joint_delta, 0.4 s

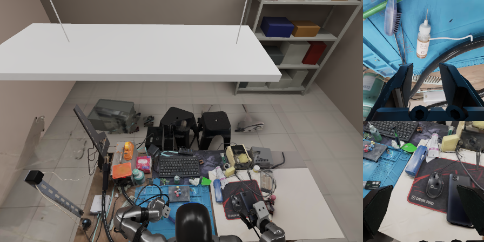R joints 13 -35 -70 -49 14 76 84, 161 -276 188, 75 32 -58, 36 -93 -5, 82. L joints -78 71 -99 -42 32 68 -79, 219 204 60, 16 35 -92, -94 34 -3, 33. Camera -96 58 1098, 68 -4 -73, -4 -100 1

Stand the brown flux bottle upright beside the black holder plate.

L419449386512499498513499
